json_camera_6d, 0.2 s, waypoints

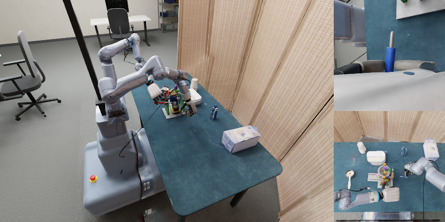R 105 23 1132, -70 50 51, 70 36 61, 12, tips -6 111 103, -24 127 132, -28 82 82, -48 88 81, -64 89 70. L -69 -60 1148, 24 69 69, 30 62 -73, 13, tips -17 110 100, -2 124 133, 8 89 66, 27 85 67, 45 85 61. Camera 873, -1 -76 -65
{"right": {"position": [0.105, 0.023, 1.132], "rotation": [-0.120, -0.789, 0.603, 0.700, 0.363, 0.615], "gripper": 0.012, "thumb": [-0.006, 0.111, 0.103], "index": [-0.024, 0.127, 0.132], "middle": [-0.028, 0.082, 0.082], "ring": [-0.048, 0.088, 0.081], "little": [-0.064, 0.089, 0.070]}, "left": {"position": [-0.069, -0.060, 1.148], "rotation": [0.922, -0.383, 0.058, 0.303, 0.618, -0.725], "gripper": 0.013, "thumb": [-0.017, 0.110, 0.100], "index": [-0.002, 0.124, 0.133], "middle": [0.008, 0.089, 0.066], "ring": [0.027, 0.085, 0.067], "little": [0.045, 0.085, 0.061]}}

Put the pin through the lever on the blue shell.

{"right": {"position": [0.103, 0.014, 1.137], "rotation": [-0.111, -0.792, 0.600, 0.695, 0.370, 0.617], "gripper": 0.000, "thumb": [-0.006, 0.111, 0.104], "index": [-0.024, 0.128, 0.132], "middle": [-0.028, 0.082, 0.082], "ring": [-0.048, 0.088, 0.081], "little": [-0.064, 0.089, 0.070]}, "left": {"position": [-0.070, -0.060, 1.147], "rotation": [0.923, -0.378, 0.067, 0.304, 0.612, -0.730], "gripper": 0.000, "thumb": [-0.017, 0.109, 0.101], "index": [-0.002, 0.124, 0.133], "middle": [0.008, 0.089, 0.066], "ring": [0.027, 0.085, 0.067], "little": [0.045, 0.085, 0.061]}}
